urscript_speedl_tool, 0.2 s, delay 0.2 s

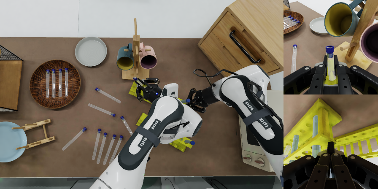R 242 792 73, -60 75 -27, 40 -1 -92, 0. L 2 739 182, -60 52 61, 69 -4 72, 15. Camera 897, 2 99 16, 100 -2 0

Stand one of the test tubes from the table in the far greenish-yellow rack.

speedl(in_tool([-0.007, -0.006, 0.002, 0.00, 0.00, 0.00]), a=5) # right
rq_move(255) # right
speedl(in_tool([0.008, -0.009, 0.021, -0.13, 0.04, -0.02]), a=5) # left
rq_move(255) # left
